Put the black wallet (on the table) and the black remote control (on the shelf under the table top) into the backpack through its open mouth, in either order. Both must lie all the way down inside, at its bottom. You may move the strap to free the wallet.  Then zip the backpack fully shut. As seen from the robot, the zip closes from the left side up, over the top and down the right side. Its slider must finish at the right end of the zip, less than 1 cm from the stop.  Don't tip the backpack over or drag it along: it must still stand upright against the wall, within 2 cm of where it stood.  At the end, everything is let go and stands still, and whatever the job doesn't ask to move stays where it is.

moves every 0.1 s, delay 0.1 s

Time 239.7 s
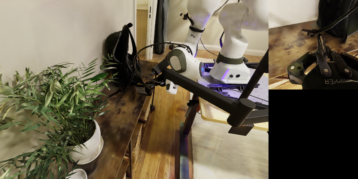C539 R515628421434557549560499580022e585479398

R455517487510502512490
R464514490508501510490
R467515490508501509490
R470513492507501508490
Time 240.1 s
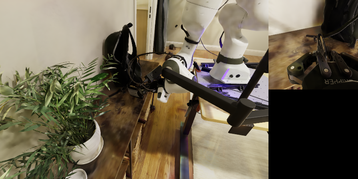C539 R505632417431549553561500579022e581487392

R473509493507501508490
R475508493506501508490
R479506494506501507490
R482505495505501506490
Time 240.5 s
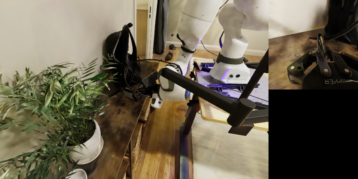C539 R498636415429543556563500578022e578495388

R485503495505501506490
R489500497505501505490
R492501498504501504490
R494502498504500504490
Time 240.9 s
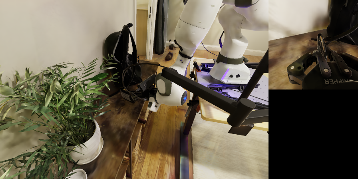C539 R494638414429540558564501577022e576500387

R494503498504500504490
R494503499504500504490
R495502499504500503490
R497499499503500503490
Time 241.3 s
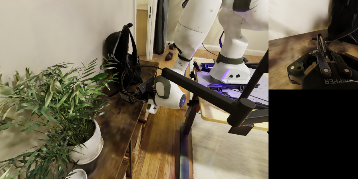C539 R492640413429538559564501577022e576503386

R498497500503500503490
R499495500503500503490
R499494500503500503490
R499494500503500503490
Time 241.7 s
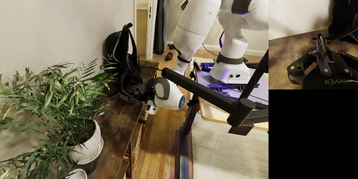C539 R492641413428538559564501577022e575504385

R500496500502500502490
R500497500
hold
hold
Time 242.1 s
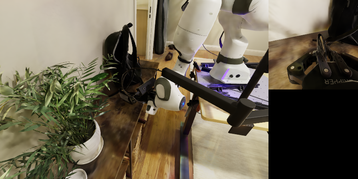C539 R492640413428535560564501577022e575505385

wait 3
R500504501
R500507501501500500490
R500507501
R500509500
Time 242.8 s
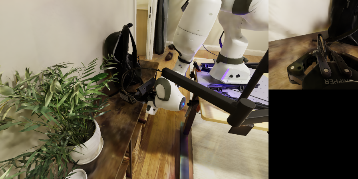C539 R492640413428535560564500577022e575505385

R499510499
R499509499
R499508499
R499507499
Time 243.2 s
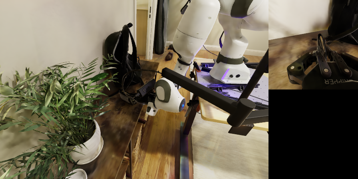C539 R492643413428534560564499577022e575507385

R498506499
R498504500
R498503500
R499503500500501501531
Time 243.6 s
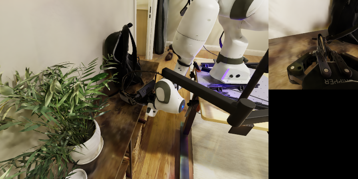C539 R492644413428534560564499577022e575508384

R499503500500501501531
R499503500500500500531
R500503499500500500523
R500502499500500500514
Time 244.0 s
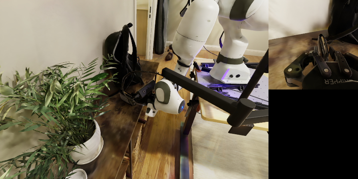C539 R492644413428533560564499577044e574509384

R500502499500500500505
hold
hold
hold
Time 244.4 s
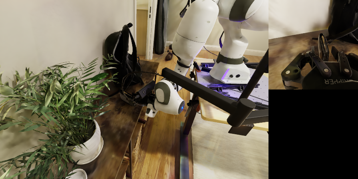C539 R492644413428533560564499577053e574509384

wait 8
R505497497
R509494493
R517490487
R523485482
R529486488498497496500
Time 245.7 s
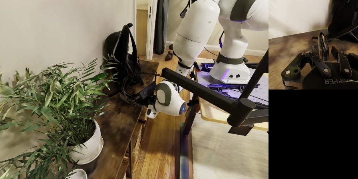C539 R493645411428533561564500577053e575509383

R533487496495495492500
R538493511492493486500
R540500520488491482500
R542505526485490479500
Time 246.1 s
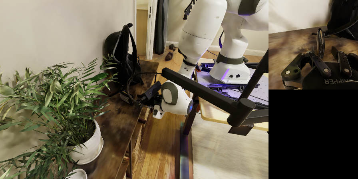C539 R501645408428540557561497579053e577504383

R544507530484490477500
R547510529484490476500
R549512525485491476500
R539506517489494483500
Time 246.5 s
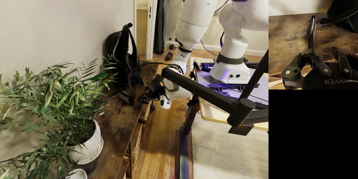C539 R512650417435563541550495586053e575496392

R540509513490494484500
R542514510489493483500
R539514508490494484500
R538520513491495483500
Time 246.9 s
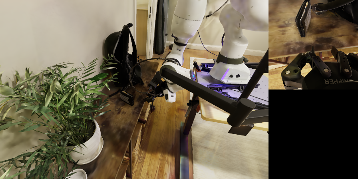C539 R521655420442575532543495590053e572494399

R537526515491495482500
R536530514491495482500e480511535
R532538516491496483500e476521538
R527543517492497484500
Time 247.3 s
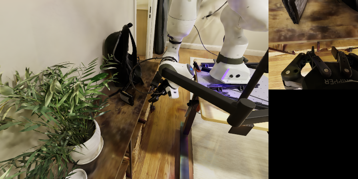C539 R528661424451583525538494592053e569496405

R524548517492497484500
R519540512494498487500
R519542509495498489500e480534534
R520544506495498489500e482537536
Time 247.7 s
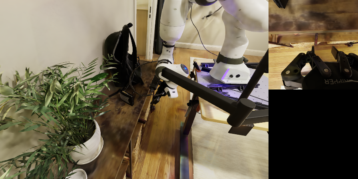C539 R533672429460589520536495593053e562504415

R522548507495497489500
R518539508496497491500
R518542508496497491500
R519544505497496492500e490540533
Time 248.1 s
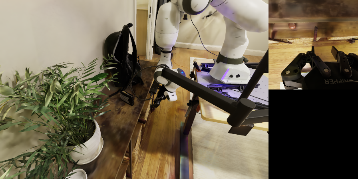C539 R536683431465592518535495594053e558514422

R520548503497496492500e492545535
R519540503497496493500
R517543505497497494500
R515545504498497495500
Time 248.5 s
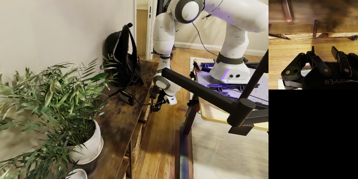C539 R540694432469594516533495594053e556524429

R513550502497496495500e500549526
R512541499498496496500e502541526
R509544499498496497500
R505546501498497498500
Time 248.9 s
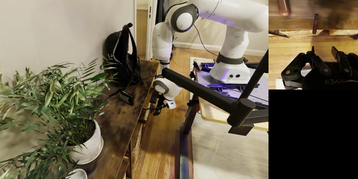C539 R541706432470594515532495595053e555535434

R502551501498498499500
R503541500498498499500
R495540497499499502500e509542511
R489537496500501504500e510540508
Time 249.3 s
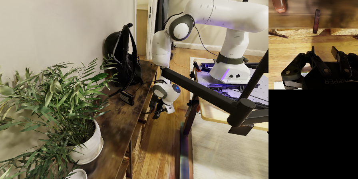C539 R540717432469594515532496595053e557546438

R486533496500502505500
R487530498501503506500
R489526499501504506500
R491522500501504505500
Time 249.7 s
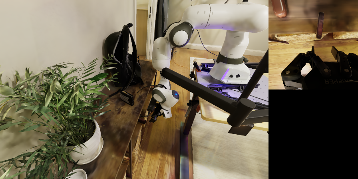C539 R534725431462591517535498594053e559555438

R494519500501504504500
R498515501500503502500e505516490
R500513501500502502500e504513488
R501512502500502503500
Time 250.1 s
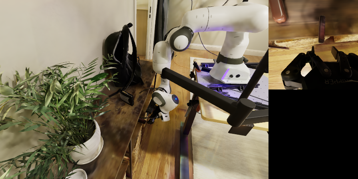C539 R529729431457588520539499592053e561561437

R501511502501502504500
R501512502501502504500
R502512502501502503500e505513478
R504511502e504510477
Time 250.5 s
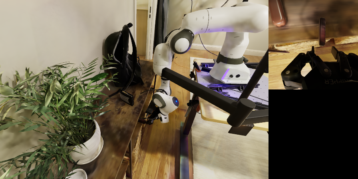C539 R527730431453586522542500591053e562563436

R504508501
R505506499
R506505500
R508505502
